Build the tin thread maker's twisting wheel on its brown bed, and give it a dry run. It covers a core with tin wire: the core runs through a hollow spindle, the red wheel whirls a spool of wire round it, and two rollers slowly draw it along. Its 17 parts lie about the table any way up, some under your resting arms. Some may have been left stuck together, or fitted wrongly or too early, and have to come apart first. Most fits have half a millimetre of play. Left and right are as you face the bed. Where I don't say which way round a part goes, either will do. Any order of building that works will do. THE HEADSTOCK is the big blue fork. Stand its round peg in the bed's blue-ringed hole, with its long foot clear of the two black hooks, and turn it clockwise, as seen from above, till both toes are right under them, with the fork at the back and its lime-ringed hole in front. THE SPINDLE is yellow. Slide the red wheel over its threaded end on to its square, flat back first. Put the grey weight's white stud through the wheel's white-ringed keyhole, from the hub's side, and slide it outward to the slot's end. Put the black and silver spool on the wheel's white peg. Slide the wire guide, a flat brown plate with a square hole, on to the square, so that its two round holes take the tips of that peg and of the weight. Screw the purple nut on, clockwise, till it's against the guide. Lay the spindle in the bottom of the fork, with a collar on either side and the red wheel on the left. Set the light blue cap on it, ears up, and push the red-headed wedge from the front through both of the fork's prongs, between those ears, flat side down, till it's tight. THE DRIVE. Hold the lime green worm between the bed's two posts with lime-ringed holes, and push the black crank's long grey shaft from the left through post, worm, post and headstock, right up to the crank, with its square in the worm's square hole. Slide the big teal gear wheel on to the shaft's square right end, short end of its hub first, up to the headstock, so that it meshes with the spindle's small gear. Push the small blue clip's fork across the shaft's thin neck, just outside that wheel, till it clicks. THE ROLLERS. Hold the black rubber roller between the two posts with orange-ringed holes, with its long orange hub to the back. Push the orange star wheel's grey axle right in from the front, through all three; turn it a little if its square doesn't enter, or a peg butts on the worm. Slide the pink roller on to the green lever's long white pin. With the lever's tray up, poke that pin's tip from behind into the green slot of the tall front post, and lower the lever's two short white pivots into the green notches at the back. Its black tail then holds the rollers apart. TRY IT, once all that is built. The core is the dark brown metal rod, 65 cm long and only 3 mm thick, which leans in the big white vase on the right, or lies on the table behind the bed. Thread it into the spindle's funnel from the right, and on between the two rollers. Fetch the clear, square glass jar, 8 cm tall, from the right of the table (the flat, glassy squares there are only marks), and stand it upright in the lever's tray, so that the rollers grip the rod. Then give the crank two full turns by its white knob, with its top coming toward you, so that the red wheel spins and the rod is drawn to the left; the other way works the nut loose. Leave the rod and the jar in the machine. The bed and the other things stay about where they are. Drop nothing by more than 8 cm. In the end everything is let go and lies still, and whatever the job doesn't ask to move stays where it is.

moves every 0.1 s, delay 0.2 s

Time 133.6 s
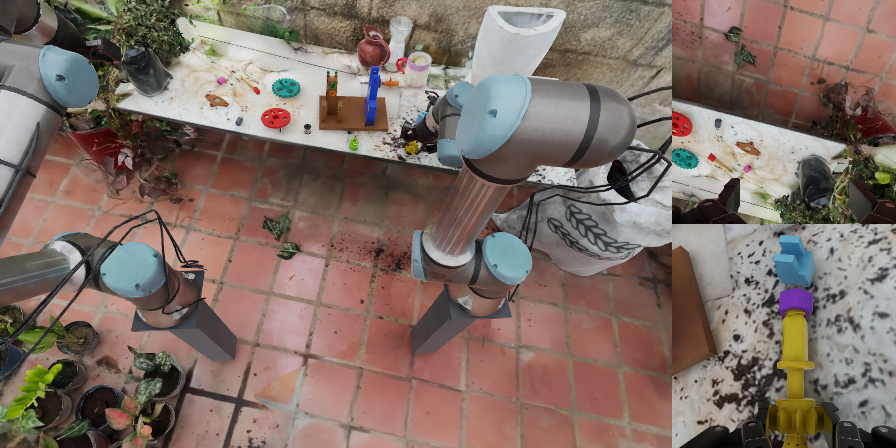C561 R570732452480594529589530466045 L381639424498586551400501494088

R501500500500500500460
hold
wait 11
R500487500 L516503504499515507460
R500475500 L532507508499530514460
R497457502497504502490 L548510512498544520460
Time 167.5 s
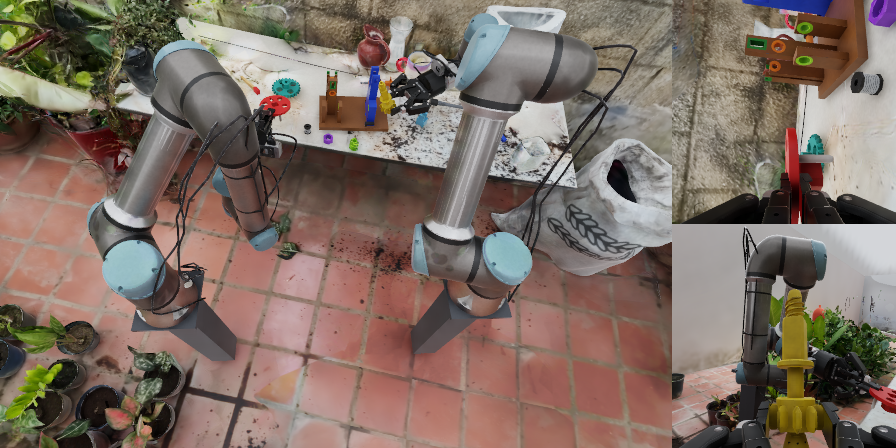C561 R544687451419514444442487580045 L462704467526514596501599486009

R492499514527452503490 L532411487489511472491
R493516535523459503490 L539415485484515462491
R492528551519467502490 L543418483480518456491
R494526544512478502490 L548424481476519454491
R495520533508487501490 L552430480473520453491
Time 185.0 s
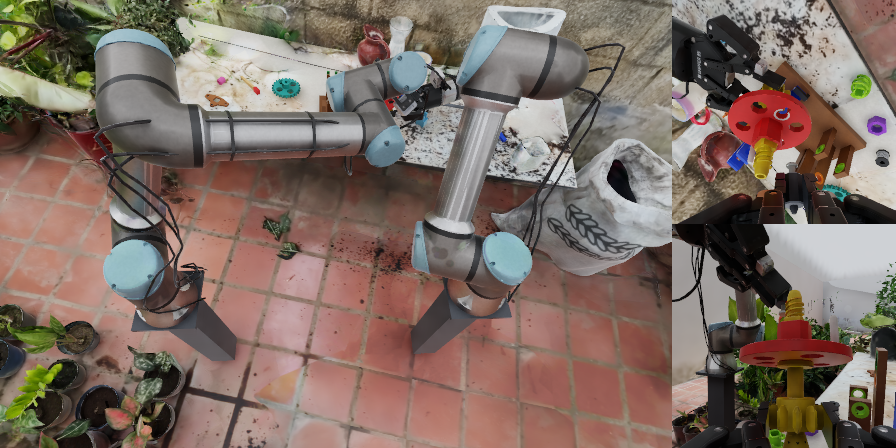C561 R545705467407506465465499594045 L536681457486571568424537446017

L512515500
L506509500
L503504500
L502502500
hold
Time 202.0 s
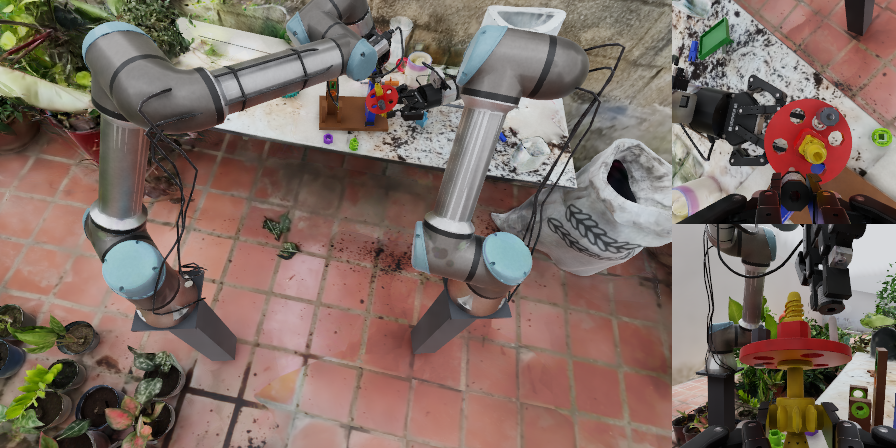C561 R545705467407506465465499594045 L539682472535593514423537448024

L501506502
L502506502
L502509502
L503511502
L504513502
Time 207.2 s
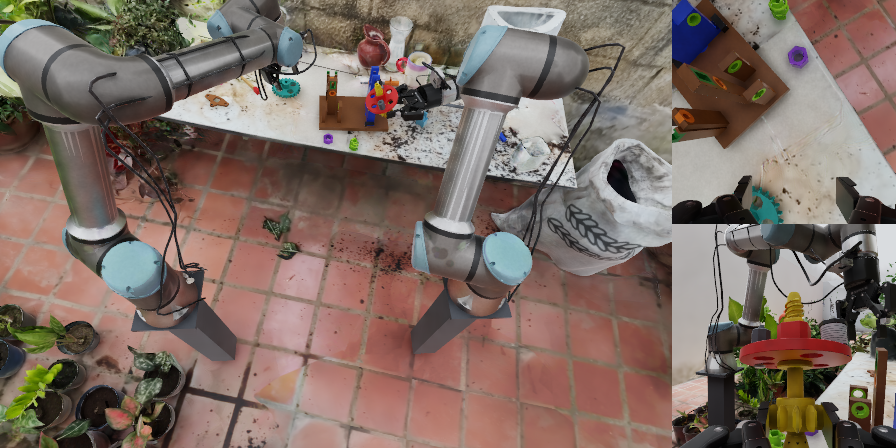C561 R545705467407506465465499594045 L468698485512599510437515424071

L405521517495489508500
L406522517495488508500
L406524516495488508500
L406523517496488508500
L406523517496488508500
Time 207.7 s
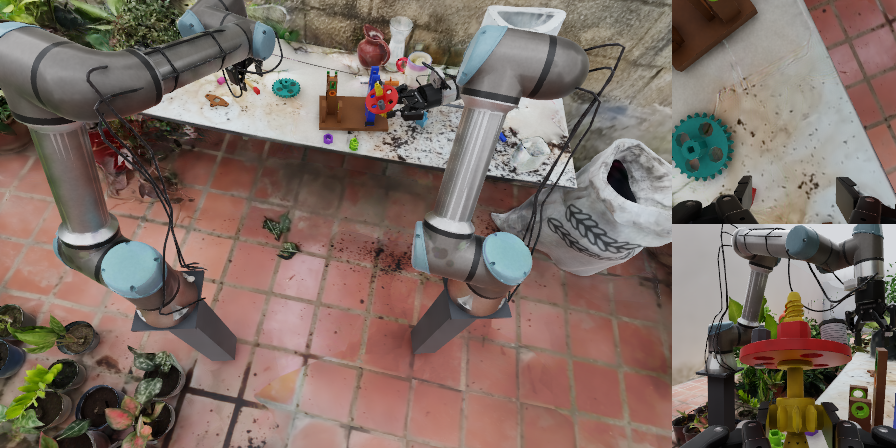C561 R545705467407506465465499594045 L439705490502600506446506416071

L406522517496489508500
L428517513497491506500
L451511509498494504500
L472506505499497503500
L486502503
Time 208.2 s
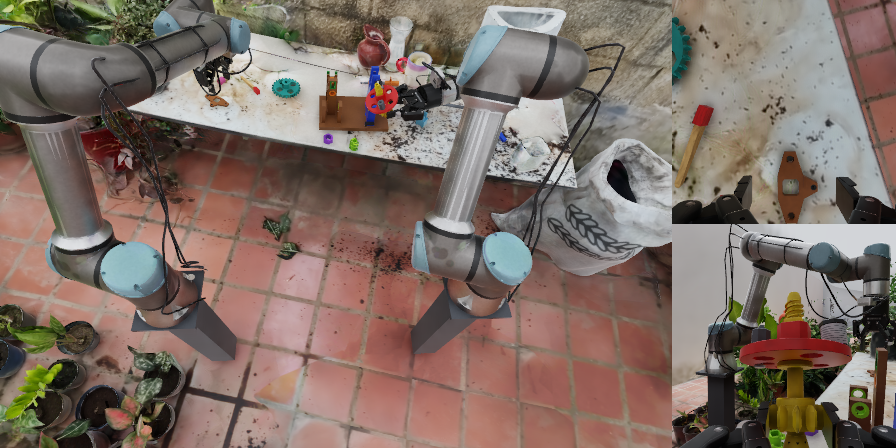C561 R545705467407506465465499594045 L414711495494600501455499411071

L493500501
L497499501
hold
hold
L502499500
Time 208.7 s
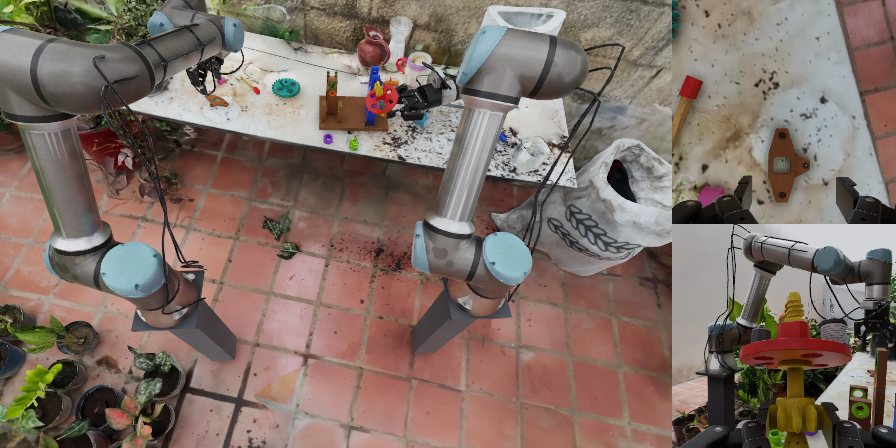C561 R545705467407506465465499594045 L410712495493600501456497410071

L502500500
L502500499
L502500499
L502500500
hold
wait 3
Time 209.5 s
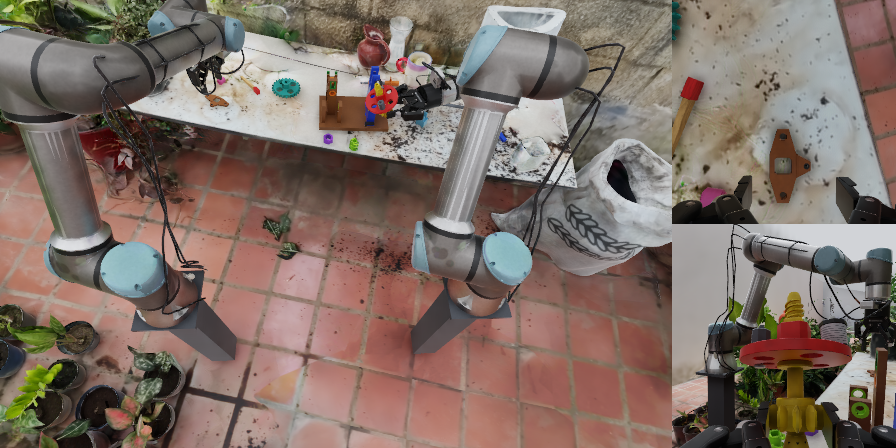C561 R545705467407506465465499594045 L410712496493600501456498410071

hold
L498511500
L497523501499499500500
L496533502
L495540502
L495540501
L496539501
L497532500
L497525500
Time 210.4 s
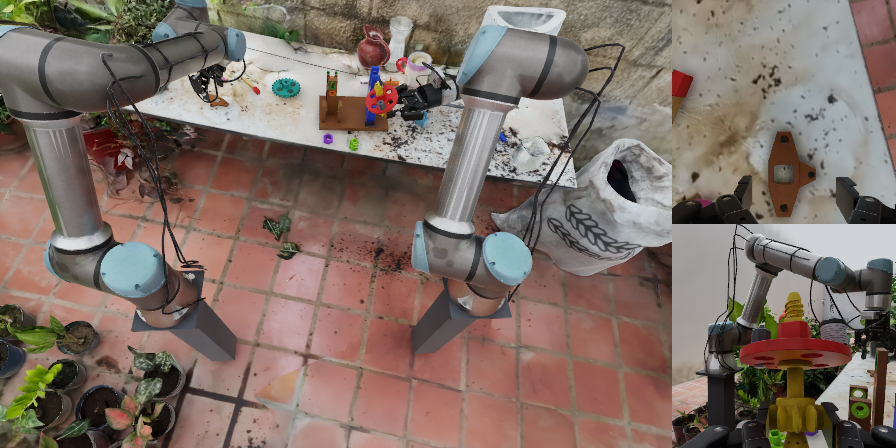C561 R545705467407506465465499594045 L409721496493600500457497410071

L498517500
L498511500
L499507500499500501460
L499504500499500501460
L499502500499500501460
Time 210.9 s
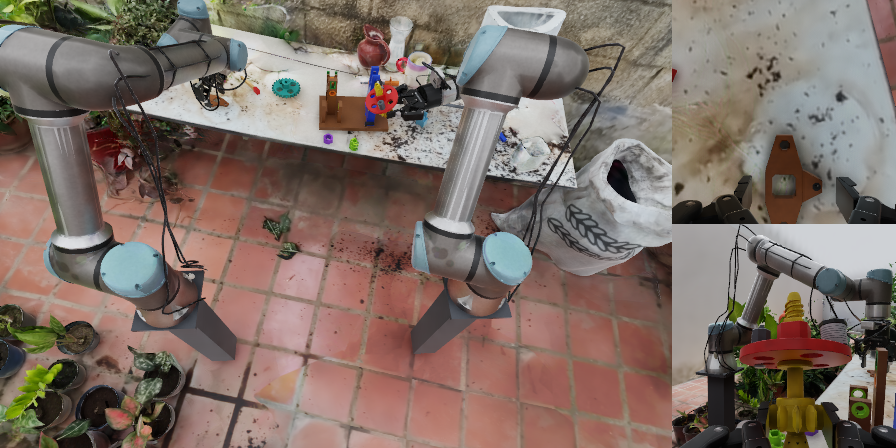C561 R545705467407506465465499594045 L409727496493600500457497410071

hold
L500499500500500500460
L500499500500500500460
L501499500500500500460
L501499500500500500460
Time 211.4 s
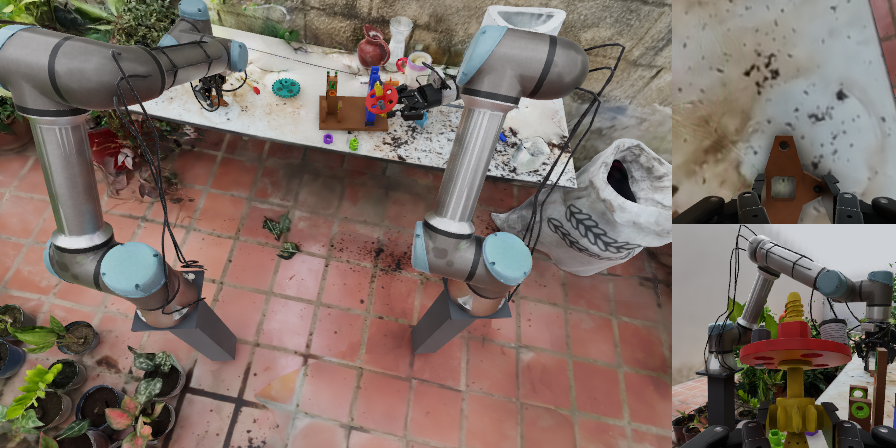C561 R545705467407506465465499594045 L408728496492600499457496410049

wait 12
L500487500
L500474500
L519465494501505498490
L538460489503510497490
L559460484504515495490
L573462479505518495490
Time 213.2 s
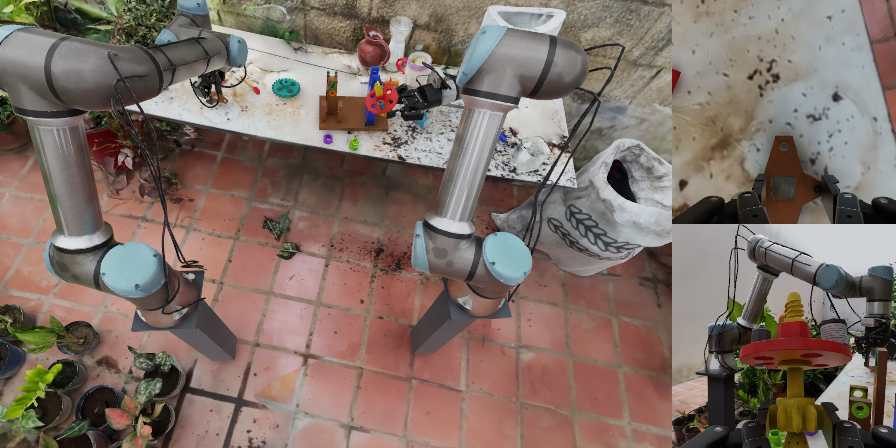C561 R545705467407506465465499594045 L411722496493600500455497411049

L580465476505520494490
L585466475505521494490
L587466475505522494490
L588466475505522494490
L588466474505522494490
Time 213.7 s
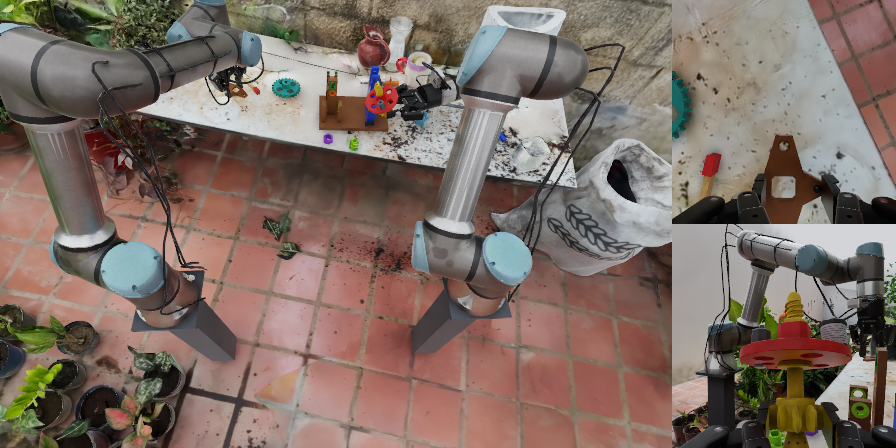C561 R545705467407506465465499594045 L434710490499600506439505421049

L588467474505522493490
L588467474505522493490
L588467474505522493490
L588466474506522494490
L589465475506522494490
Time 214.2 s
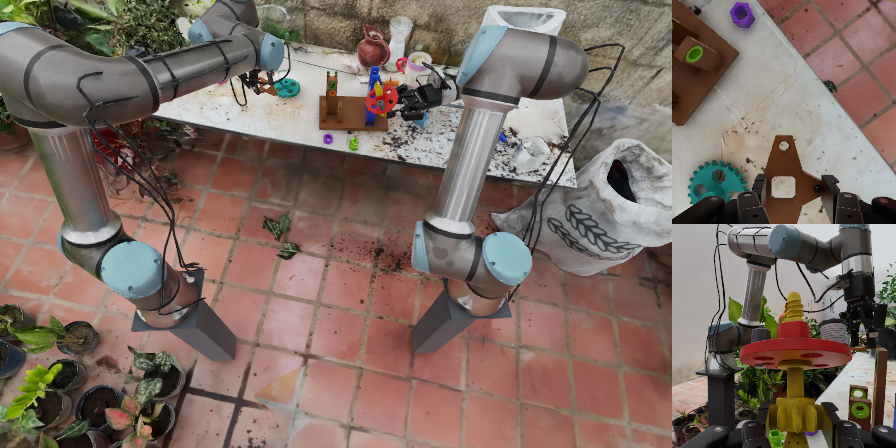C561 R545705467407506465465499594045 L460700482508599511423513438049

L589465475506522494490
L589465475506522493490
L589465475506522493490
L589465474506522493490
L589465474506522493490
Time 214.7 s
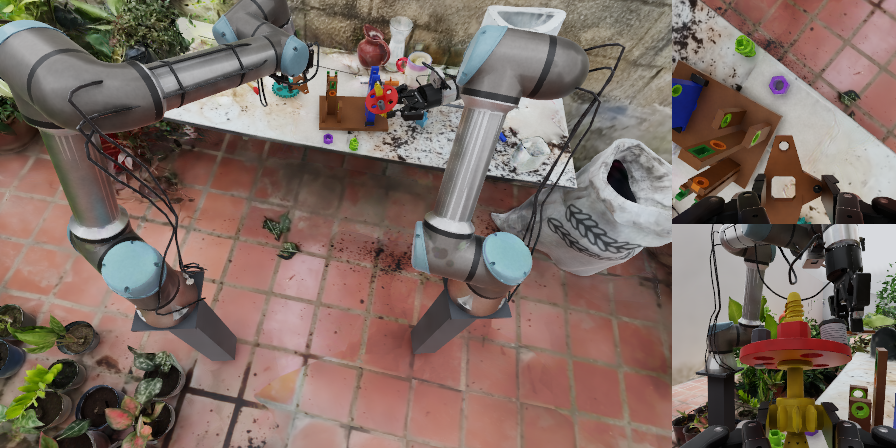C561 R545705467407506465465499594045 L487690475518597514412522458049

L590465474505522494490
L590467475505522494490
L590467475505522494490
L583474477505520494490
L578480479505519495490
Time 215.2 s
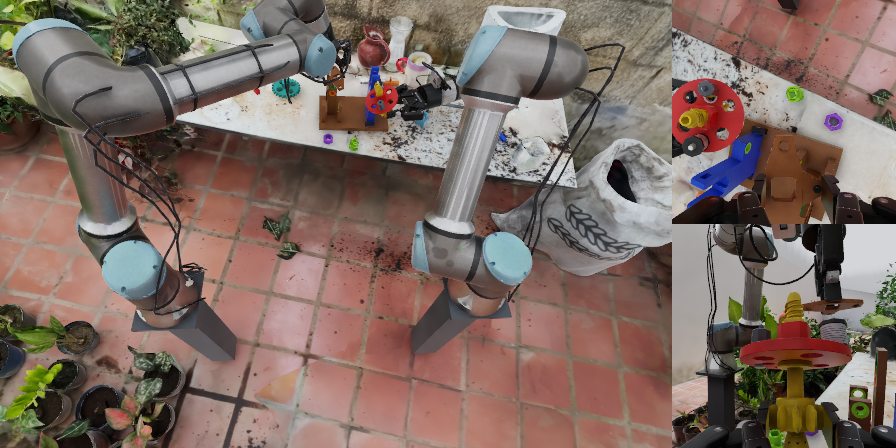C561 R545705467407506465465499594045 L514679468528595515407531480049

L559495486503514496490
L543507492502509498490
L526511496501505499490
L515511499
L508508500
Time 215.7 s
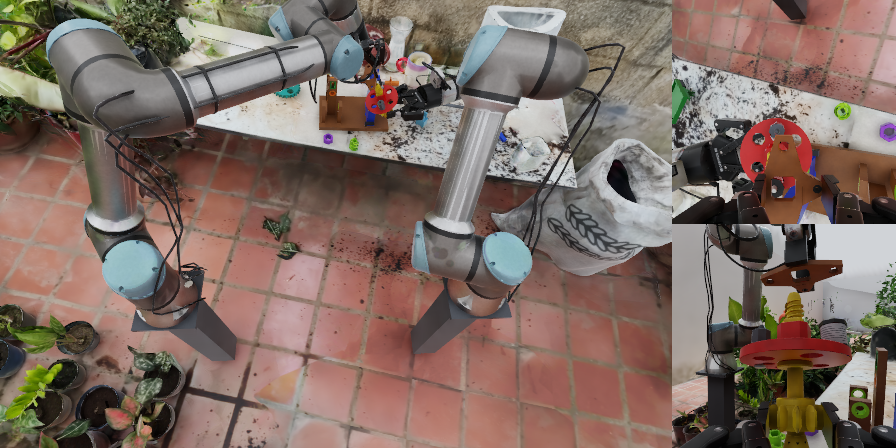C561 R545705467407506465465499594045 L533675463534593514407535496049

L504505500
L502504500
L501503500
L501503500
L501502500
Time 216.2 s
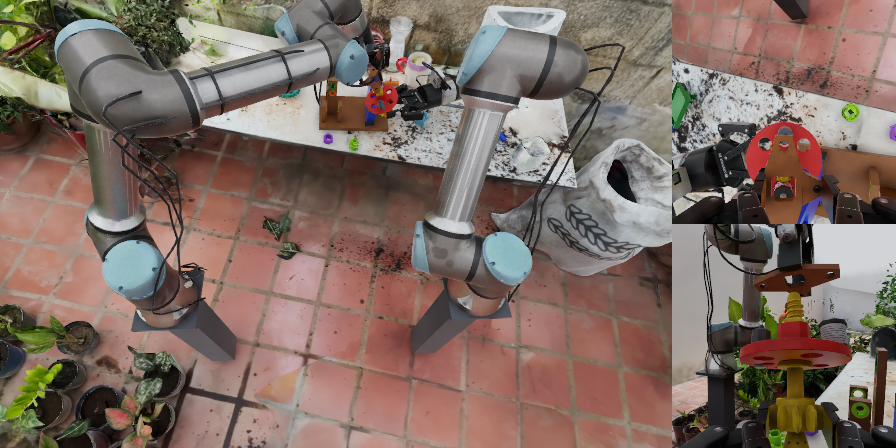C561 R545705467407506465465499594045 L535676463535593514407535497049

hold
hold
hold
hold
hold
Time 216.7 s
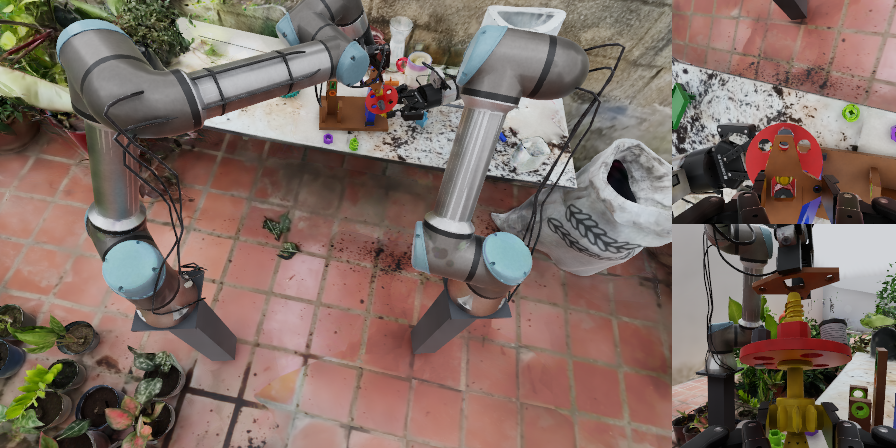C561 R545705467407506465465499594045 L535677463535593514406535497049

L500503500
L502507500
L503510501500501501490
L504514501
L503513501
L503512501
L502510501
L502508500
L502507500
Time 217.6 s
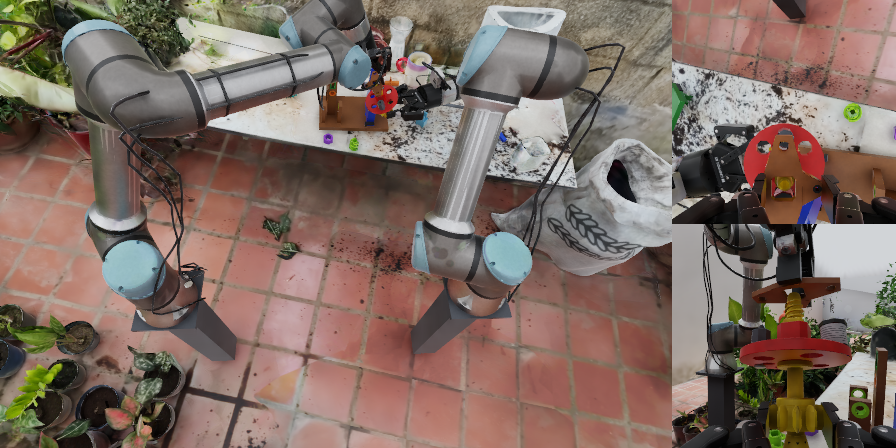C561 R545705467407506465465499594045 L536680464534593513406535498049

L502507500
L503510501
L504512501
L504513501
L504514501
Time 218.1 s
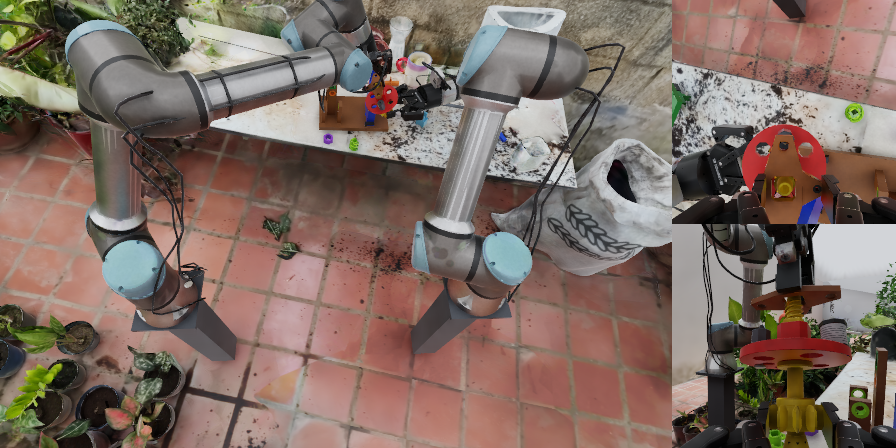C561 R545705467407506465465499594045 L537682464534593513406535498049

L503512501
L503510501
L502508501
L502507501
L501506500
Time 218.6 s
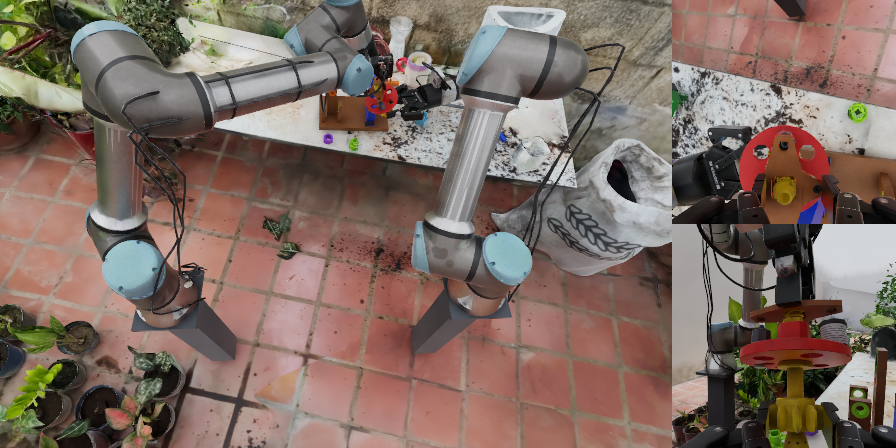C561 R545705467407506465465499594045 L538685464534593513406535498049

L501506500
L501506500
L501506500
L501505500
L501504500
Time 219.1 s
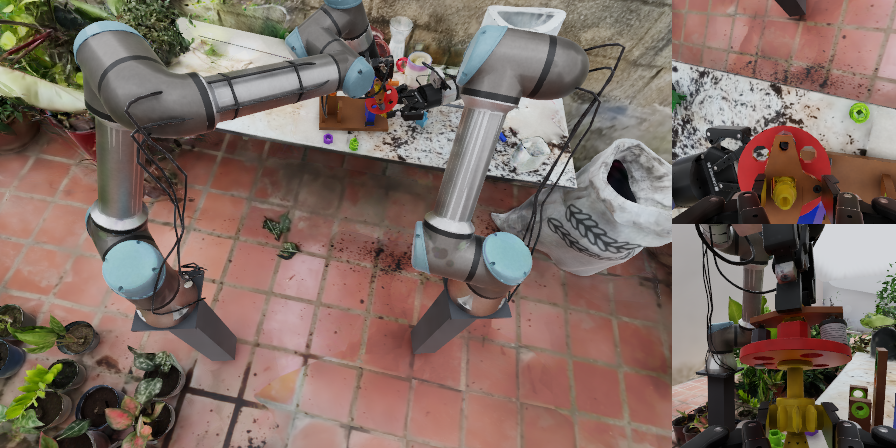C561 R545705467407506465465499594045 L539687464534593513406535498049

L501503500
L500503500
L500502500
hold
hold
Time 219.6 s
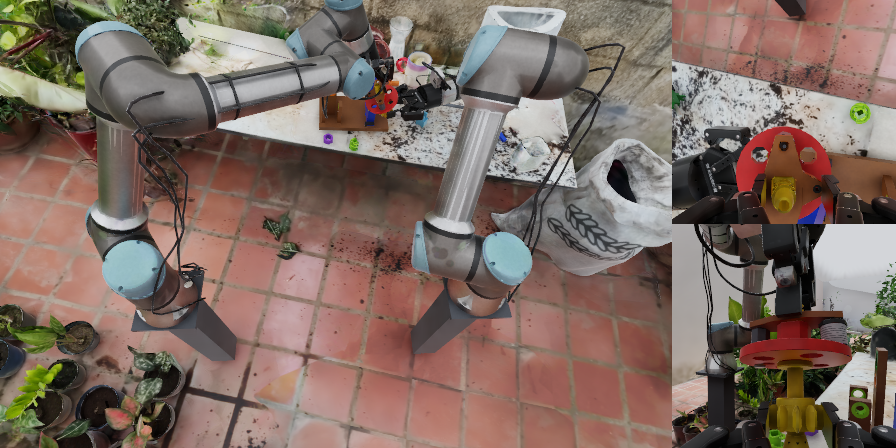C561 R545705467407506465465499594045 L539688465534593513406534498049

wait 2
L500501500
L500502500
L500502499
L500503499
L500503499
L500500500
hold
L499499500
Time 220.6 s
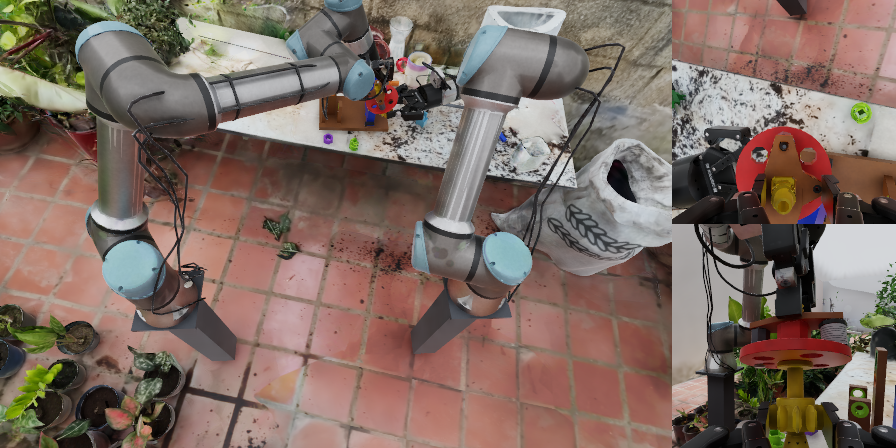C561 R545706467407506465465499594045 L539688465534593514406535498049

hold
hold
L500499500500500500514
L500499500500500500514
L500499500500500500514
L500499500500500500514
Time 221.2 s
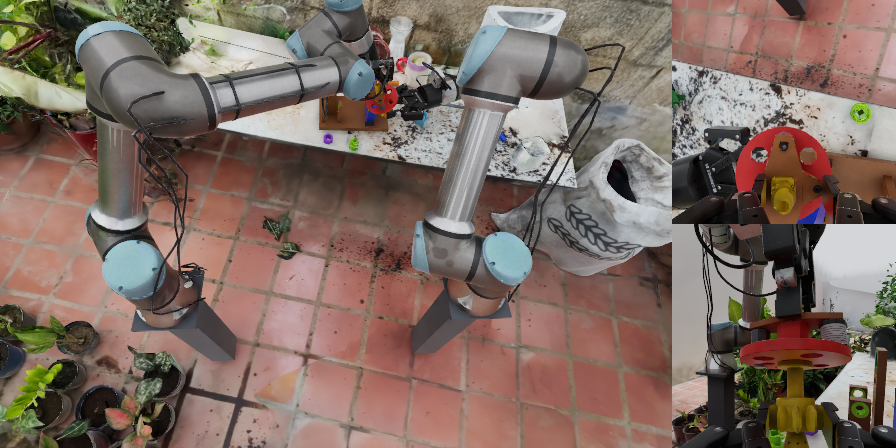C561 R545706467407506465465499594045 L539688465534593513406535498049

L500499500500500500509
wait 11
L497493499
L495487498
L489472496
L485458494
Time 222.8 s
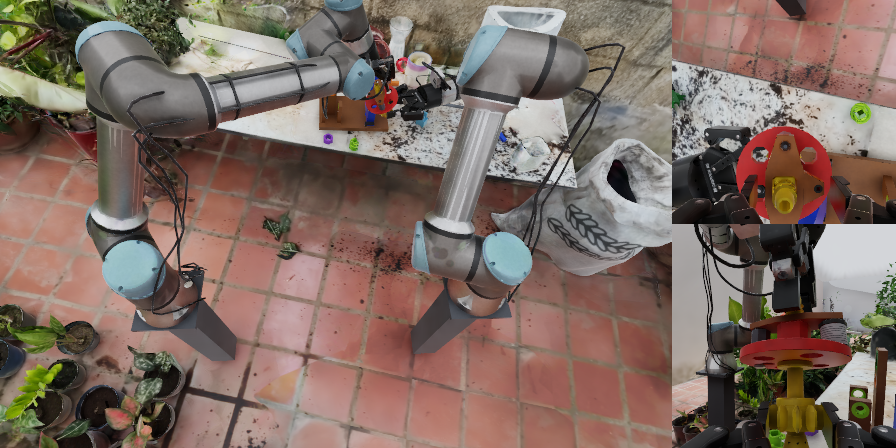C561 R545705467407506465465499594045 L539687464534593513406534498063

L470451494498500506489
L456448494495500512489
L442470494493499517489
L432492494492499521490
L433521495492499521500
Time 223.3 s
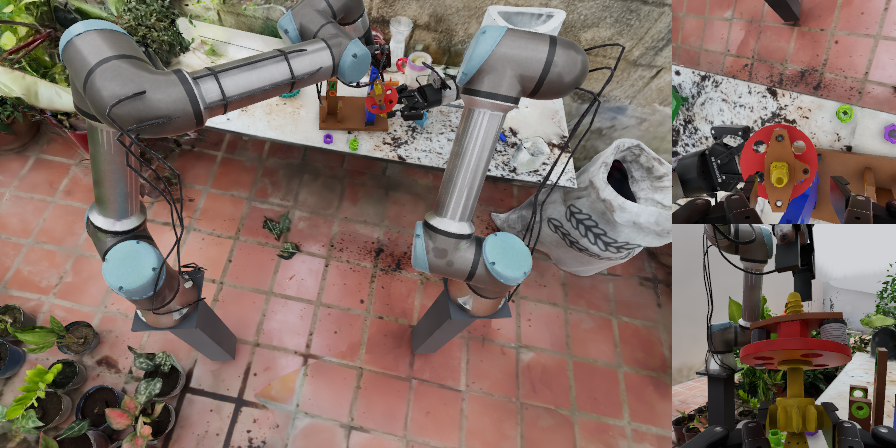C561 R545705467407506465465499594045 L531675463528595511404529497052

L438543495492499519500
L448561496493499517500
L455573496494499515500
L465581497495500513500
L471587498496500511500
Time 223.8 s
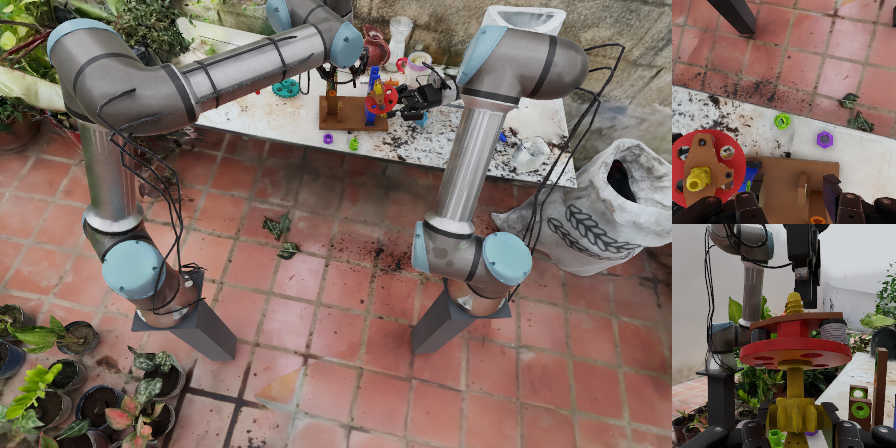C561 R545705467407506465465499594045 L513684461509600504401509494051

L478589499497500508500
L482590499498500505500
L487570499499500503500
L491548499
L494528499
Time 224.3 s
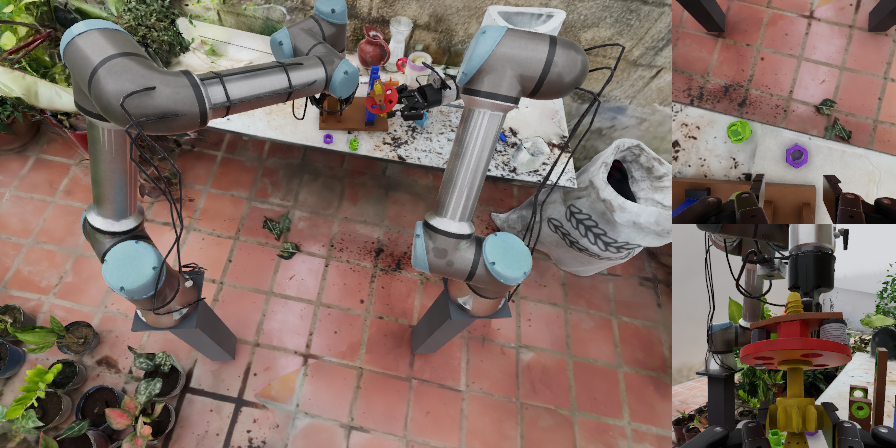C561 R545705467407506465465499594045 L506710461500600500400500494051

L497515500
L498509500
L498505500
L499504500
L499502500
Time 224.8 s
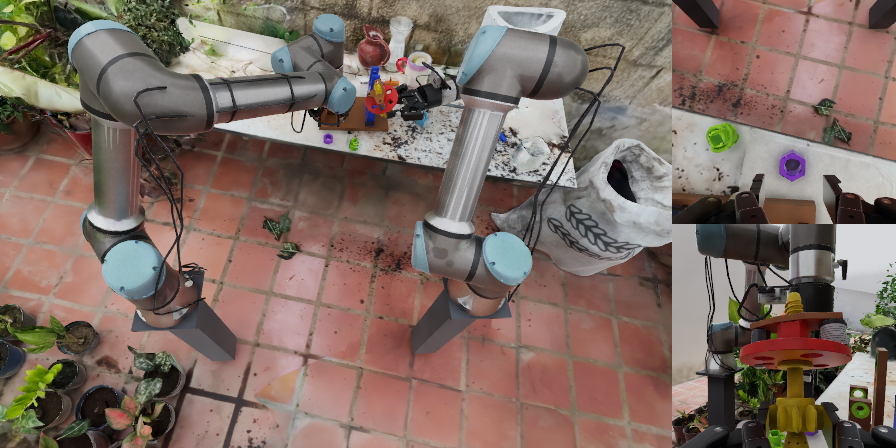C561 R545705467407506465465499594045 L505716460499600500400499494051

hold
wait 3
L500510500500500501500
L500521500500501502500
L500530500
L500536500501501503500
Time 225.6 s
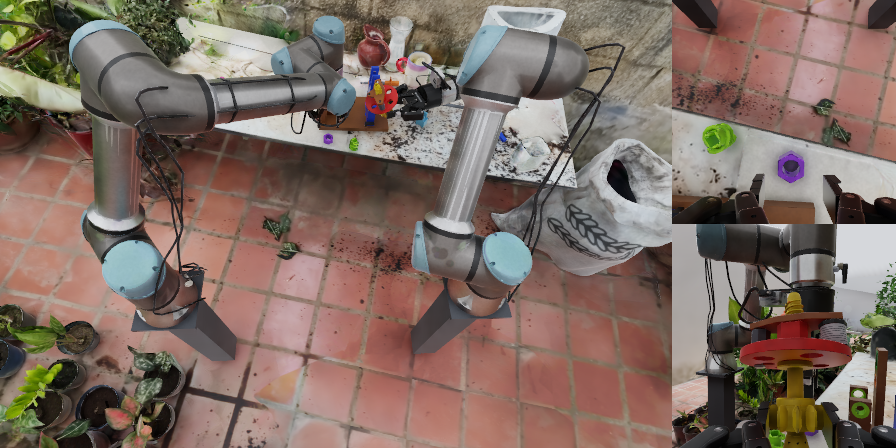C561 R545705467407506465465499594045 L504718461499600500400499494051

L500537500
L500536500
L500529500
L500523499
L500515499
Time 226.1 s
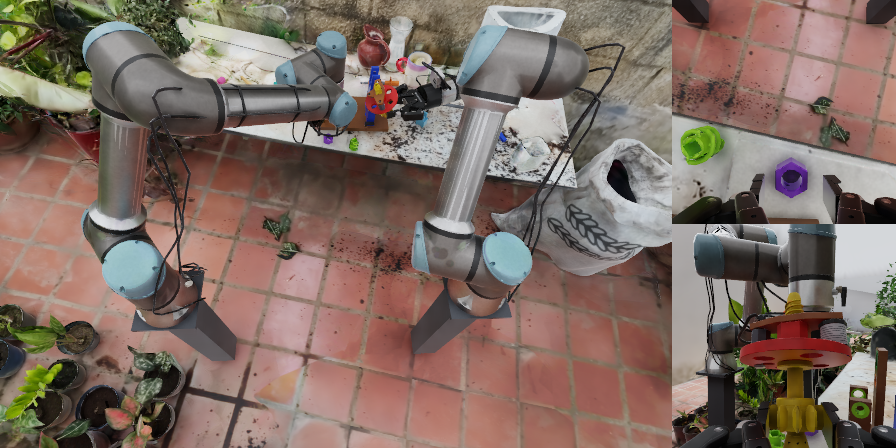C561 R545705467407506465465499594045 L504728461496600501400496495051

L500509499
L501505499500500500460
L501503500500500500460
L501501500500500500460
hold
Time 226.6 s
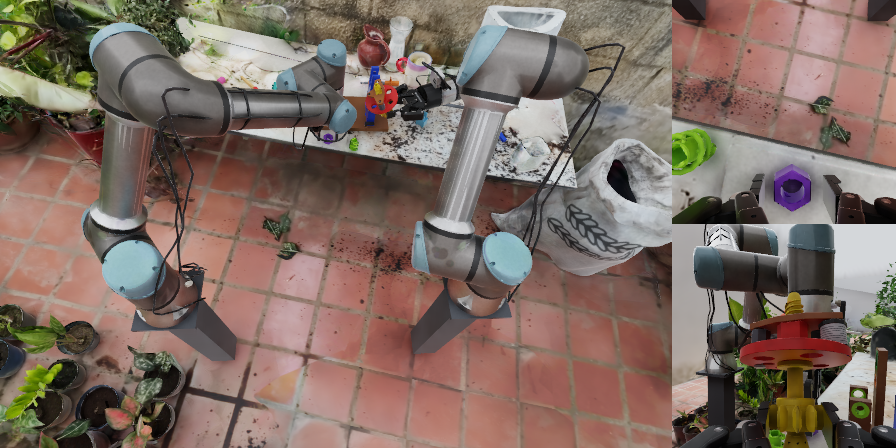C561 R545705467407506465465499594045 L504732461496600501400496495051

L500499500500500500465
L499497499500500500470
L499497499500500500470
L499497499500500500470
L499497499
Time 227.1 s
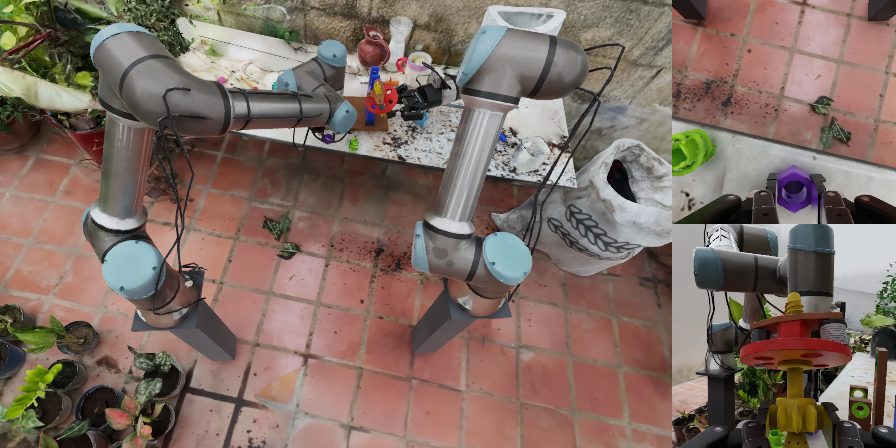C561 R545705467407506465465499594045 L504732460496600501400496495030

L500497499
L500497500
L500497500
L500497500
L500497500
L500497500
L501498501
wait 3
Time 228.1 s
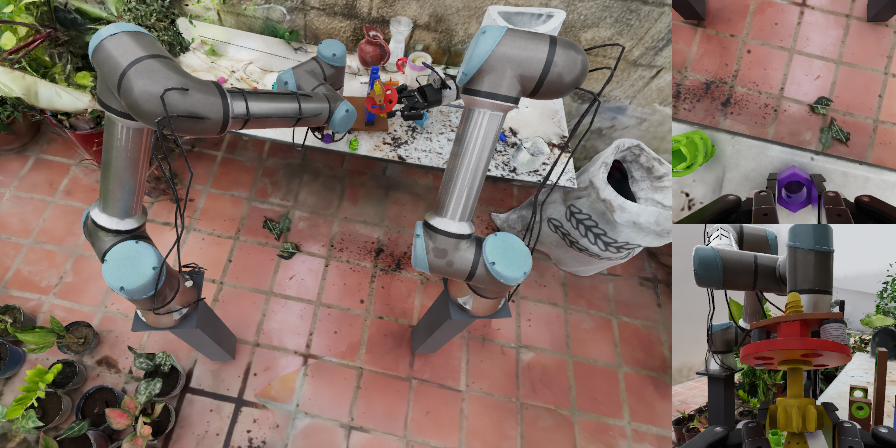C561 R545705467407506465465499594045 L504731460496600501400496495030

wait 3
L499489499
L499476500
L500455500
L502436500
L505424500500492499490
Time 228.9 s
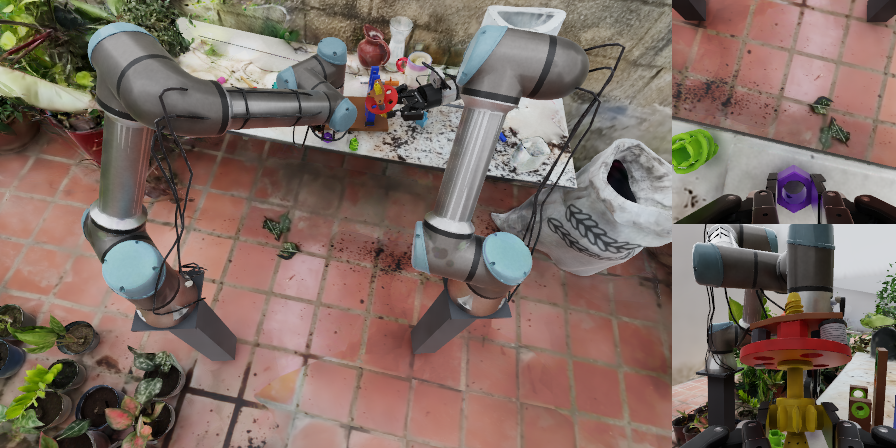C561 R545705467407506465465499594045 L504728460496600501400496495030

L507416500501483497490
L509416500502470496490
L510419500502459494490
L511424500502451493490
L513429500502446493490
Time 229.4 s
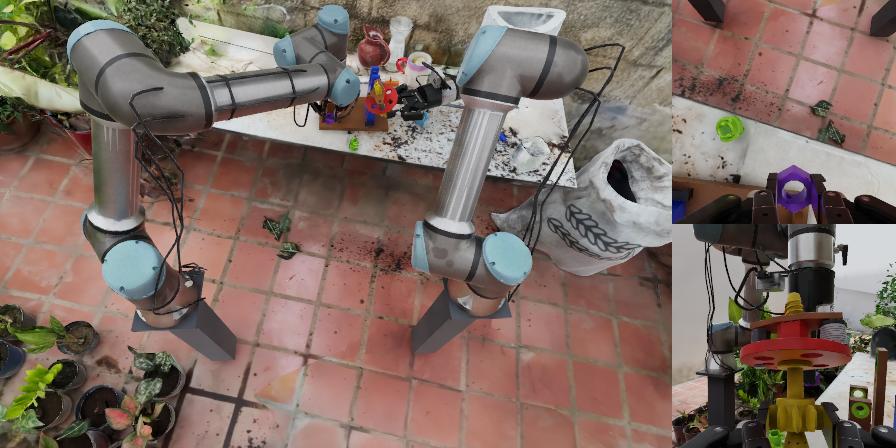C561 R545705467407506465465499594045 L506705461498600501402498479030

L514435500501443492490
L515439500500442492490
L516445500500442491490
L516449500499442491490
L517454500498442491490
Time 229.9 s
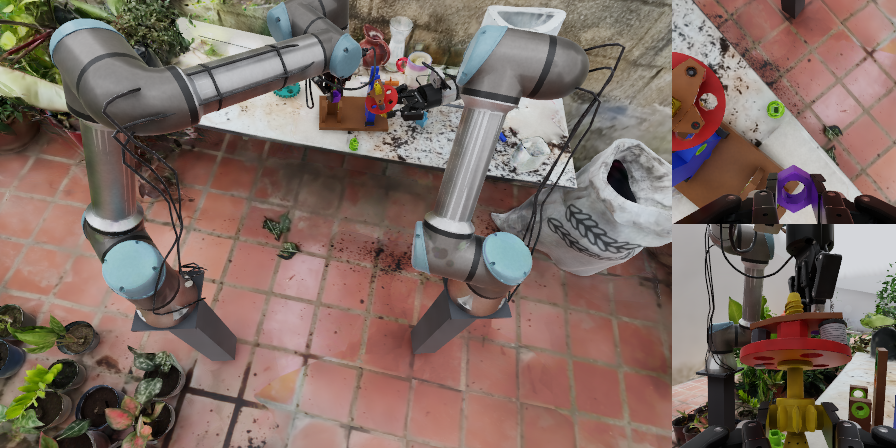C561 R545705467407506465465499594045 L510686461505600503430506429030

L518458500497442490490
L518462500496442490490
L519466500495442490490
L519470500494443489490
L519473500494443489490
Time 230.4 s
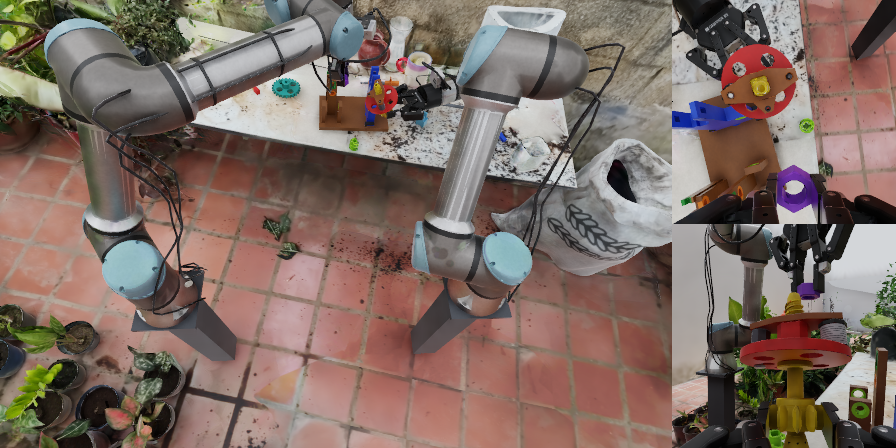C561 R545705467407506465465499594045 L515673462512599506485508402030

L519477500493443489490
L520480500492443488490
L520484500491443488490
L520487500491443488490
L519490500490443488490
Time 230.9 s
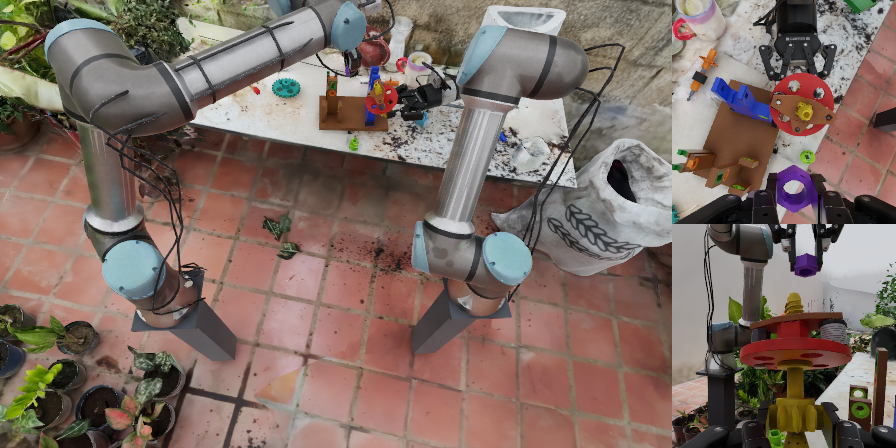C561 R545705467407506465465499594045 L521667462519598508544499410030

L519493500489443488490
L518496500488444487490
L517500500487444487490
L516503500486445486490
L515504500485445486490
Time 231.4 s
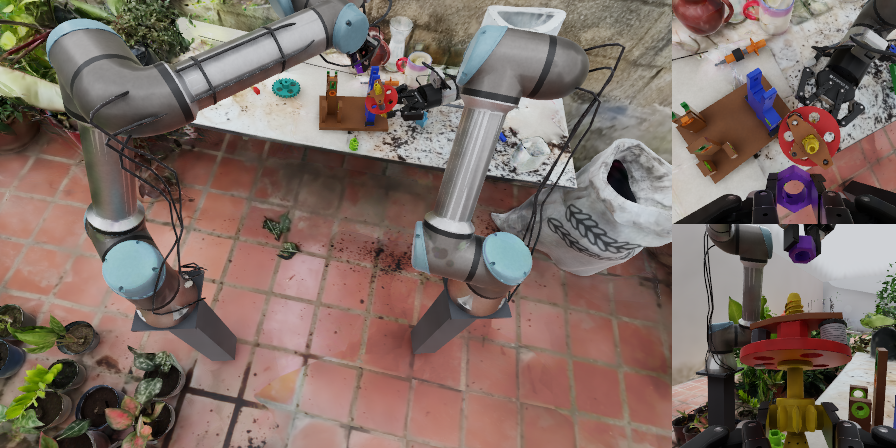C561 R545705467407506465465499594045 L527665462526596511585483451030

L514507500484445486490
L513508499483445486490
L514517500486455489490
L515524500489465491490
L514528501493478494490
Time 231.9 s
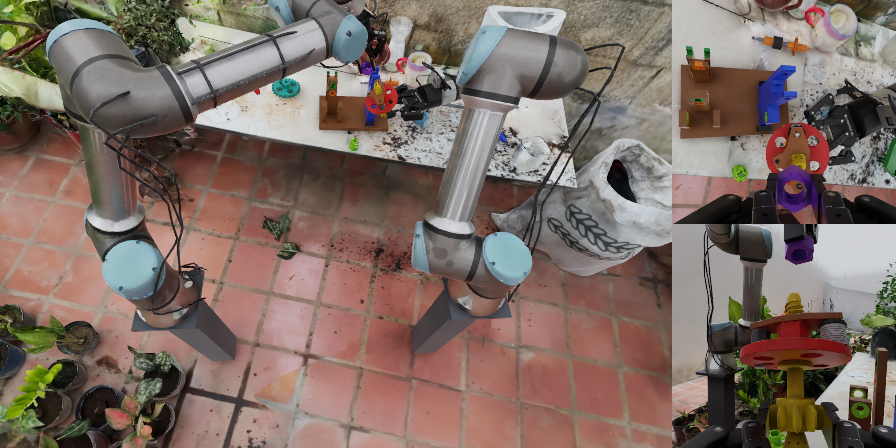C561 R545705467407506465465499594045 L531667463533594513594466508030

L513531502496487497490
L510525501497494498490
L506517501499497499490
L504511500
L502506500
